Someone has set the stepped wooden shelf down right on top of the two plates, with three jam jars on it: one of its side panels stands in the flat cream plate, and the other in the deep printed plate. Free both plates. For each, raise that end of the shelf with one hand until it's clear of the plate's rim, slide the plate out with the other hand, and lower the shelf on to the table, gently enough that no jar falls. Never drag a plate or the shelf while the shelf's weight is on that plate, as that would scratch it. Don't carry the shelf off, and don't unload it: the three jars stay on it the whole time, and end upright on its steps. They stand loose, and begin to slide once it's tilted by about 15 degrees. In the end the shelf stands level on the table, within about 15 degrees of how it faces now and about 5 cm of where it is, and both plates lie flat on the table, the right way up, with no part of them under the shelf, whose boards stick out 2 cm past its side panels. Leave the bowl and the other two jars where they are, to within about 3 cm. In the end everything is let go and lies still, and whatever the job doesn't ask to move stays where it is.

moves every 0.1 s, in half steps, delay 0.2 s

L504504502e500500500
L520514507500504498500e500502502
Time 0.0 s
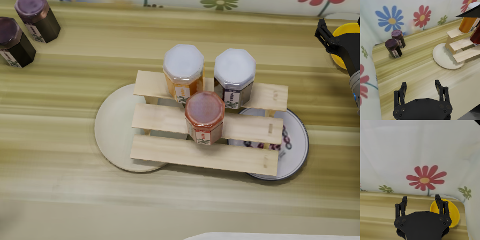C572 R579674359493530595600499507073e582666216 L411672292534556575591501458072e431647176

L541528514500508496500e502504504
L563542518498510494500e502506504
L583552521498514492500e504508506
L607558522497518490500e506508506
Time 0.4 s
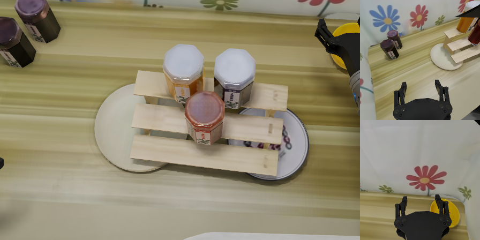C572 R579674359493530595600499507073e582666216 L416676294537556574590500455072e432648176

L627560521499518488500e506510508
L645560516499520486500e508510506
L661554507499524484500e508510508
L672546500501524484500e509512510
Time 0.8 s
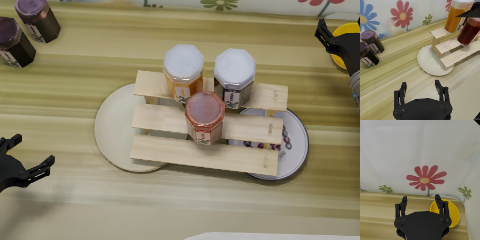C572 R579674359493530595600499507073e582666216 L437688298548554569584494446072e433649178

L680538492503524482500e510510507
L687526479503524480500e508510508
L685514469503524482500e508510508
L680502460503522482500e510510507
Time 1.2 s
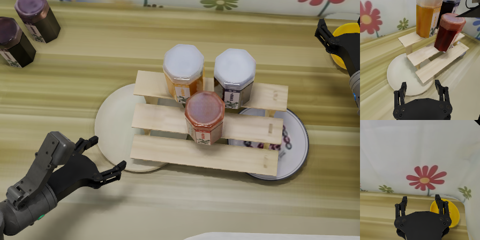C572 R579674359493530595600499507073e582666216 L471696298564547561573486433072e434651179

L670490454503520480500e508508506
L657480449503520480500e508508506
L637476448503518484500e508508506
L615474451503514486500e506506504
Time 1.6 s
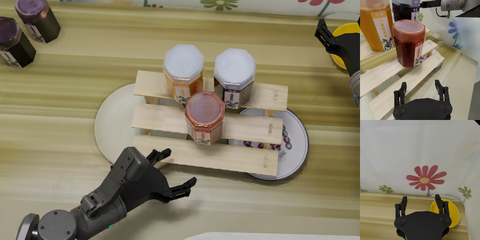C572 R579674359493530595600499507073e582666216 L502697292576538552562480424072e436653180

L594474457503512486500e504504504
L568478466501508490500e504504504
L541488480500504494500e502502502
L518494491e502502502
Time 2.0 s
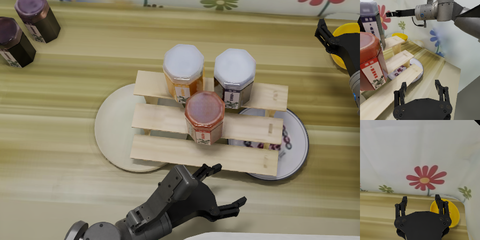C572 R579674359493530595600499507073e582666216 L527692282585528544551475418072e437654181

L506496500
hold
hold
hold
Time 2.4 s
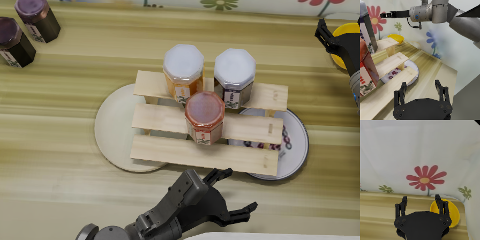C572 R579674359493530595600499507073e582666216 L530691280586526543550474417072e437654182

hold
L508496508504500498500e497506510
L526492527514498495500e494518530
L545488550522494491500e491532559
L560484563527492486500e489540585
L562484567531492486500e486540601
L552490563529492488500e486534607
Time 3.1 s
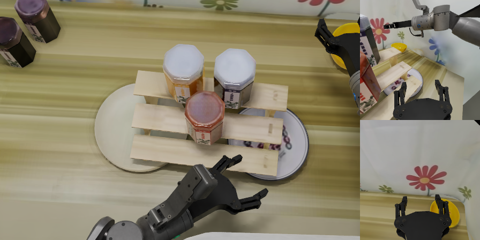C572 R579674359493530595600499507073e582666216 L536688288585516550552481417072e436658189

L535496556524492491500e488524599
L521500545518494493500e489514581
L510502527512496497500e493506552
L503504510e495502522
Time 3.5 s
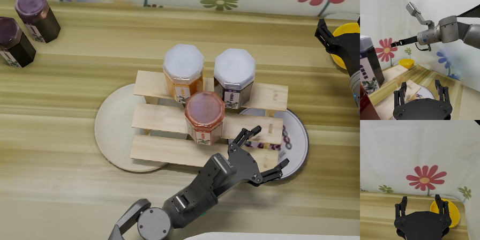C572 R579674359493530595600499507073e582666216 L544685299582500557557491418072e434664207

L502504500
hold
hold
hold
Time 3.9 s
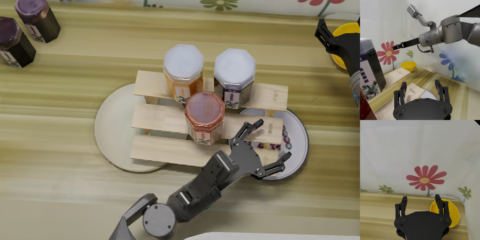C572 R579674359493530595600499507073e582666216 L546685303581495558558494419072e433665213

hold
R504498498502500498500e502500496
R512496491505498490500e507498486
R519494479509494477500e514498471
R524492467512492467500e520494457
R519492455516486459500e525492444
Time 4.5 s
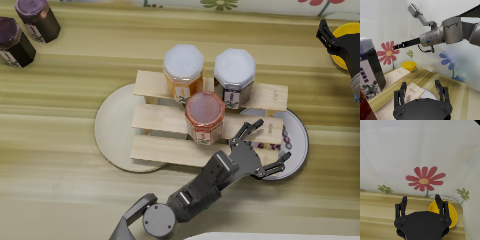C572 R580674358494527596599493509073e583666214 L546686303581496558558494419072e433665213

R507496442515478449500e530486436
R492504430513472441500e534480430
R475516419508464437500e536474428
R459532406504456434500e538468426
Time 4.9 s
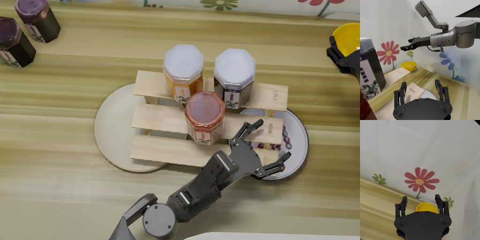C572 R582671349489518598590460518073e588664204 L546686303581496558558494419072e433665213

R450550395500448432500e538462428
R445570383494444432500e538458432
R453582375488444435500e536456436
R460588368484446439500e533454442
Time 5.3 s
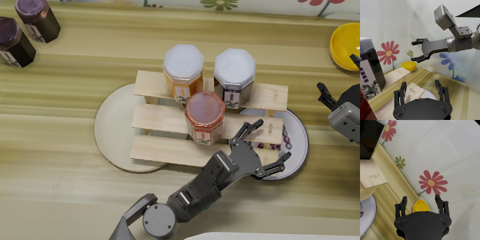C572 R573678330466526590550424541073e596658190 L546686303581496558558494419072e433665213

R474588369483448443500e531456450
R487582377483452451500e528458460
R500566396484462461500e522464469
R505548420486472471500e515474477
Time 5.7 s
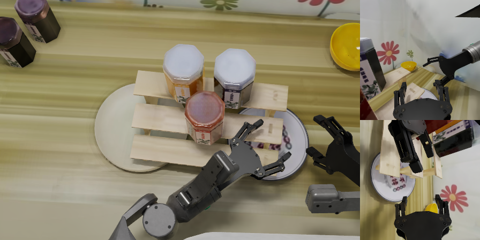C572 R565695304451553569494419558073e602649179 L546686303581496558558494419072e433665213

R505526452493482482500e509484487
R505510482498494492500e506492494
R502502496
hold
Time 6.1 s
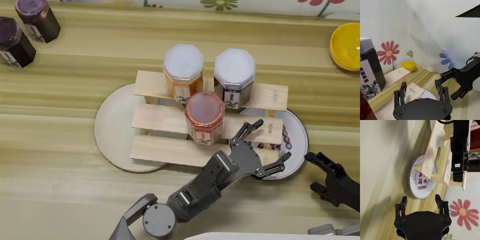C572 R566704290451566556470426560073e605645175 L546686303581496558558494419072e433665213

hold
hold
R500504498 L500502502
L500504502500498500500
R500504500500498500500 L502510506500496500500
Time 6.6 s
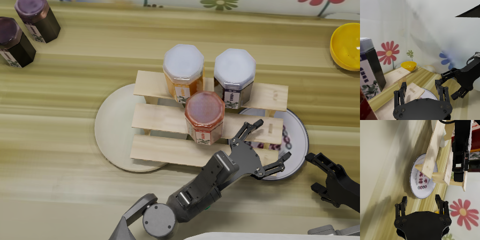C572 R566704290451567556469426560073e605644175 L546686303581496558558494419072e433665213

R500506500 L504514508500496500500
R500510500502498500494 L505518512500494500500
R500510502504498500494 L505518518500492500500
R500510500504498500493 L507516522498492500500
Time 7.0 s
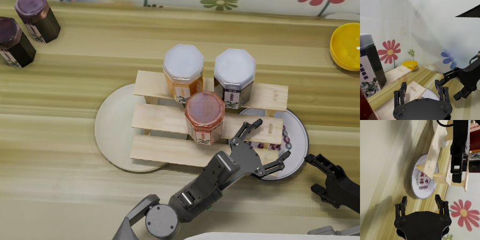C572 R566705290451567556468427560072e605644175 L546688304580496560560495420072e435665213

R500510500 L507510524498492500500
R498510500502498500495 L507504526500490500500
R498510500 L506504528500490500500
R498510502502496500495 L508502528498490498500
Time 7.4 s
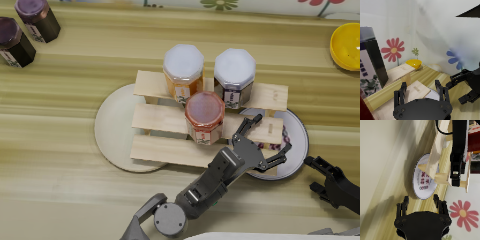C572 R566707290451566557467425558064e605644175 L547691308576496565565494424072e439667214

R500510502 L506500528498490500500
R500508502504498500495 L505500526498490500500
R500508502 L503500526500490500500
R500506500 L503500518
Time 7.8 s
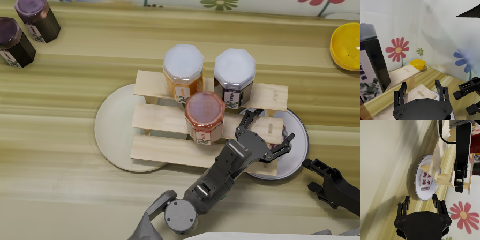C572 R566709290450565557466425556059e605645176 L549691313571497570570494429072e444668215

R500508500502498498500 L503498514500496500500
R498508502 L501498516500494500500
R498510500502498500493 L503494514
R498508502504498500493 L500494508
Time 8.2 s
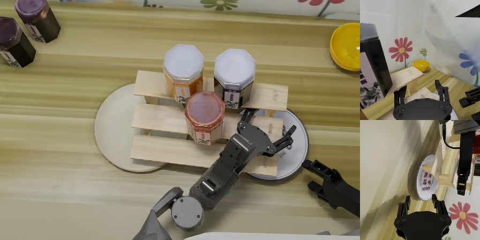C572 R566710290450565557464424555056e605645176 L549691317568496573573494432072e447669216

R498510500502498500493 L500490504
R498510500502498500500 L502486504
R500510502504498500495 L502486502
R500510502 L502488502
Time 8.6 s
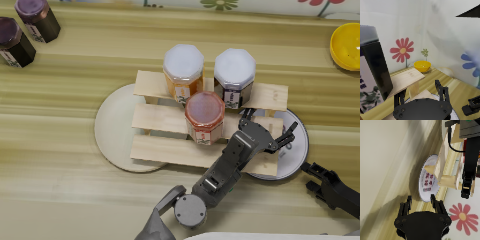C572 R566712290449564558463423553048e605645176 L550690318567497574574494433072e448669216

R498510502502498500495 L500488500500498498500e490500509
R498508502 L498484500500500496500e488498509
R498508502502498500495 L498482500500502496500
R500508502504496500500 L496480504502500494500
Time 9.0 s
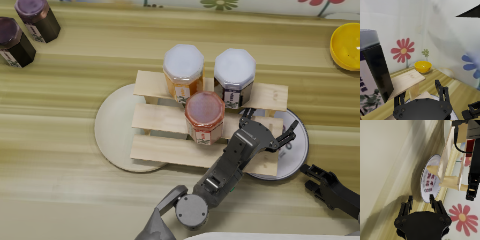C572 R566714290449563558462423551043e605645177 L550689318566497575574493434072e447669217

R500506502 L496480504502498494500
R500506500 L494480504502498494500
R498506502502498498500 L492476506502500494500
R500506502 L492476506504500494500
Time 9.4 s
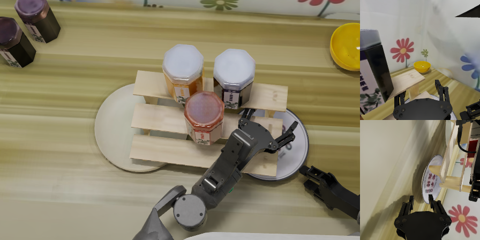C572 R566715290448562558461422549039e605646177 L549689317567497574574491433072e446669217

R500506502502498500493 L492474508504498494500
R500508502502498500493 L494474506504498494500
R500506502 L496476506504500494500
R500506502 L496476506504500496500
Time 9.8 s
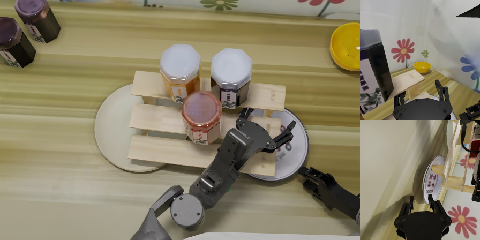C572 R566717290448562559460422548035e605646177 L548688317567497574574489433072e445668216

R500506502504498500500 L496478506
R500506500 L496478506
R500506500 L498478506
L498480506
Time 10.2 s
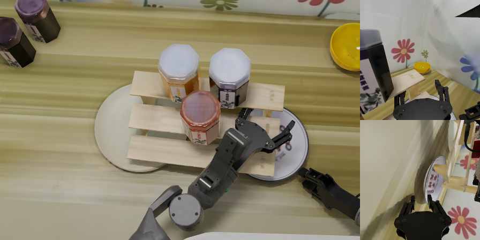C572 R566718290448561559460421546033e606646178 L548688317567496574573489433072e445668216

L498480506
L498480506
L498482506
L500488504
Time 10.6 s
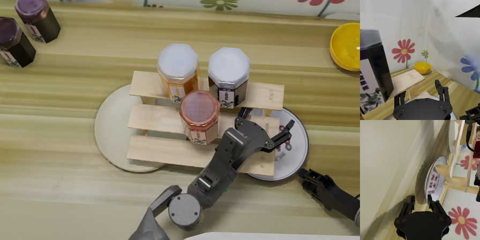C572 R566718290447561559459421546033e606646178 L547687318567496574574489433072e445668216

L502490500
L502492500
L502494500
hold
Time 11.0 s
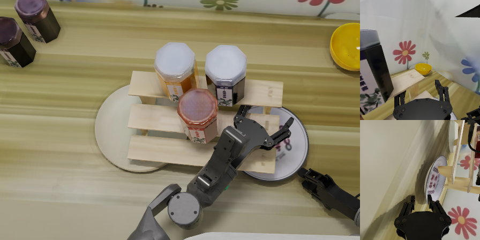C572 R566718290447561559459421546033e606646178 L547686318566495575574489434072e445668216

hold
R498500502
hold
R496500506500498500500
R494500508
R491498513
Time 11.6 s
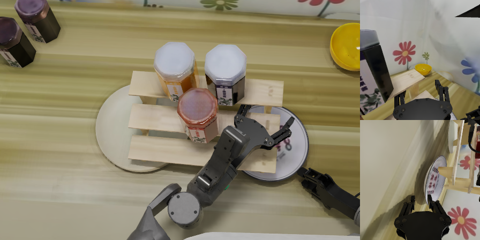C572 R566718291447561559459421546033e606647178 L547686318566495575574489433073e445668216

R487500515500498500500
R485500515
R485498515
R489498511
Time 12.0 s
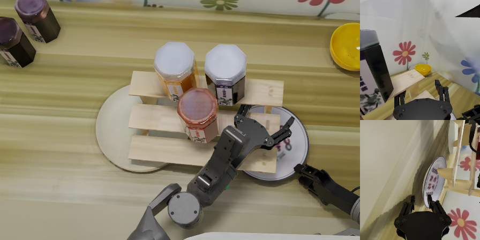C572 R564719293447561558458421545033e605648180 L547686318566494575574489433073e445668216

R493498510
R494500506500500500492
R496502504500500500492
R498504502500500500487
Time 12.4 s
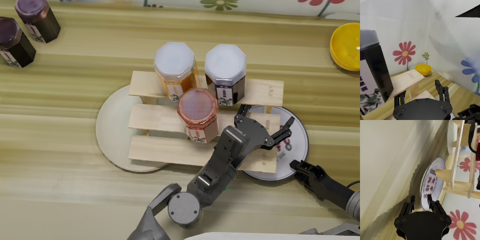C572 R562718295446561558458421545031e605649182 L547686318566494575574489433073e445668216

R498504502500500500491
R496502502500500500487
R498502502500500500492
R498502502500502500493
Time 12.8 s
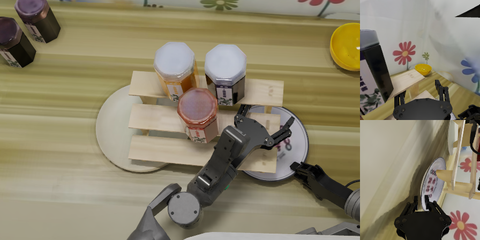C572 R562719295446562558458421545016e605650183 L547686318566494575574489433073e445668216

hold
R502500500500502502493
R508500498500504500495
R522500491500514500500
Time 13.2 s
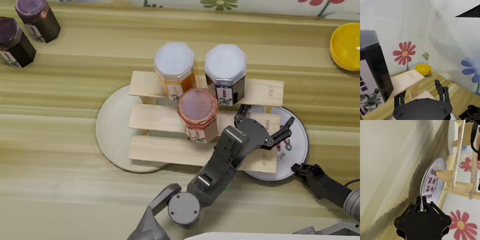C572 R562719295447562558458421545006e604650183 L547686318566494575574489433073e445668216

R533500486500520500500
R547502477498528500500
R559502475498534500496
R557502473498534502496
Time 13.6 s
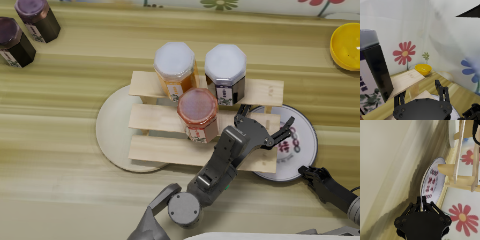C572 R567719294453561564463421549005e602648178 L547686318566494575574489433073e445668216

R549502475500528500496
R541502480500522500496
R523502487498514500496
R520500491498512500496
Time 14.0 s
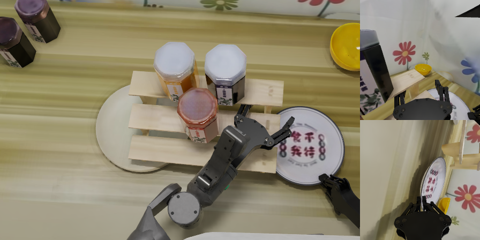C572 R577719290467561572474421555005e597645170 L547686318566494575574489433073e445668216

R522500491500512500496
R522500491500512500496
R518502491500510500496
R518500491500510500496
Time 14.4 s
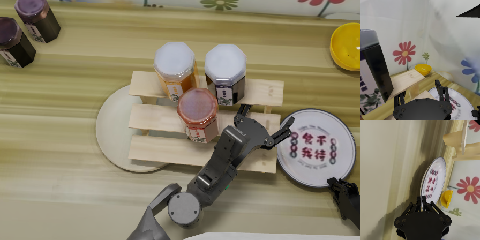C572 R581719288474561575479421558005e594643167 L547686318566494575574489433073e445668216

R512500493498506500496
R512500495498506500496
R514500495500508500496
R514502493500508500496
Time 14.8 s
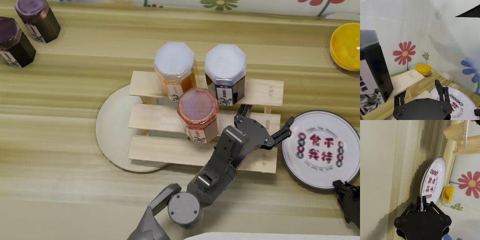C572 R584719287478561576482421559005e592643165 L547686318566494575574489433073e445668216

R506502496
R504500498
hold
hold
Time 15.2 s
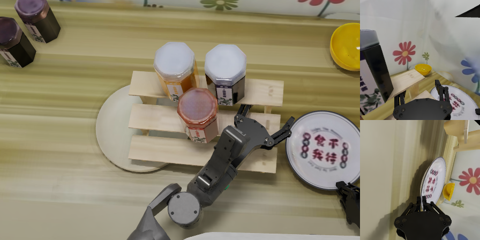C572 R585719287480561577484421559005e591642165 L547686318566494575574489433073e445668216

R502500498500500500508 L502502500
R502500498 L504506500
R502500496500500500514 L506512500500500504500
R502500496 L508518498500500506500
R502500494500500500507 L510522497500500508500
R502498494 L512526497499500510500
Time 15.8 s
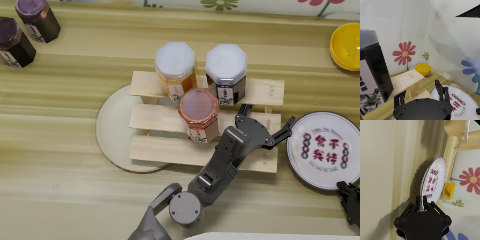C572 R586719286480561576484421559009e591642164 L547686319566494575574490433073e445668217

R502496492500500500505 L512528497499500510500
R501494490500500500506 L512528497501500510500
R501492488500500502511 L510528497501500510500
R503490486500500502508 L510528497501500510500
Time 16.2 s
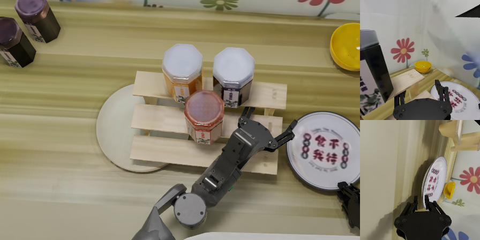C572 R586719285481562576484421560020e591641163 L550690318567498574574495433073e446669218

R501492490500500500505 L506520500500498508500
R502490492500500500510 L504518500498498506500
R502486494502498500509 L504518498498500506500
R502488494502498500506 L504518498e497500512
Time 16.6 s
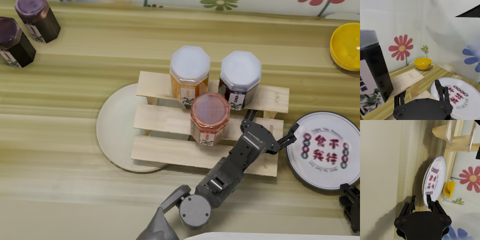C572 R587718282481562576485421560030e591639161 L551693318567501575575499433073e448669218

R500488496500500500513 L502516500e497500512
R500486496500500500512 L502516500500500504500
R500486498500500500508 L500514500
R500490498 L498512500
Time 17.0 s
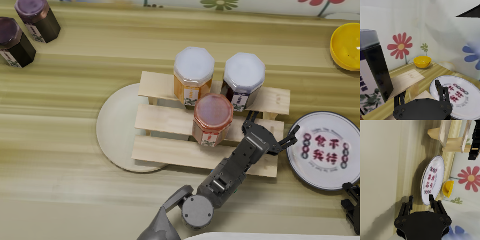C572 R587716281480562576484421560041e591637160 L552695318567502574574500433073e448669220

R500490500500500500513 L496512500
R500490500500500500512 L496512500
R498490500502500500508 L496514500
R498490500 L496514500
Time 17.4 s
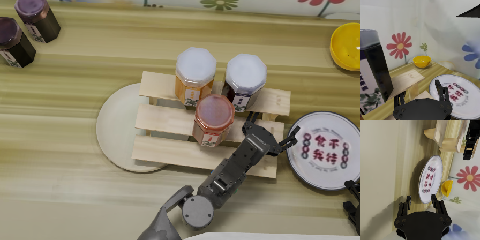C572 R587714281481562576484421560053e591636159 L552696318567502574574501433073e448669220

R500490500 L496514502500498504500
R500488502500500500509 L496516502
R498490502500500502509 L494516500e493498510
R498490502500500502506 L494518500e493498510
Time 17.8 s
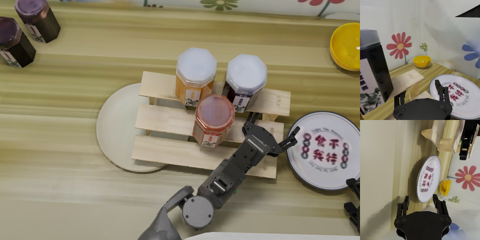C572 R587712281481561576484421559062e591635159 L553696318567502574574502433072e448669220

R500492500 L494518500
R500492500 L494518500
R498492500 L492520500
R498496502 L492520500
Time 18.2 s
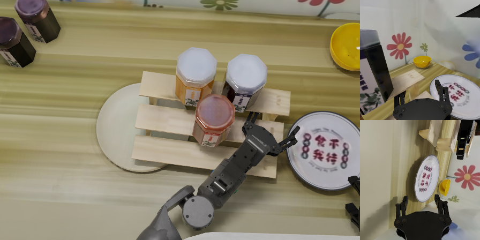C572 R587710281481561576485421560069e591635158 L553696318567501574574502433072e447669222

L494518498
L496516498
L496514498
L498510498
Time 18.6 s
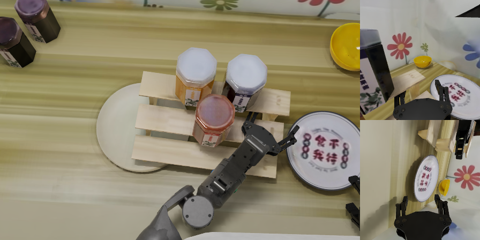C572 R587709281481562576485421560070e591635158 L552696318567501574574502433072e447669222

L500506498
L500504498
hold
hold
